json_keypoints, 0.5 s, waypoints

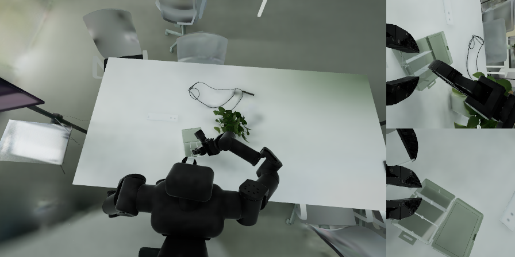R 291 -10 138, 3 45 -90, 67 -68 -32, 20. L 221 17 145, 82 -22 -53, -26 -97 0, 47. Camera 67 -8 1360, 31 2 -95, 7 -100 0
{"right": {"points": [287.6, -63.7, 245.4, 277.6, 3.2, 144.3, 304.2, -23.7, 131.7]}, "left": {"points": [123.1, 43.7, 208.3, 212.7, -15.3, 144.8, 230.2, 49.6, 144.9]}}

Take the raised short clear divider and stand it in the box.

{"right": {"points": [291.5, -69.9, 273.9, 232.0, -3.3, 191.3, 264.6, -12.2, 170.3]}, "left": {"points": [123.1, 43.6, 208.3, 214.1, -10.3, 144.9, 228.9, 44.5, 145.0]}}
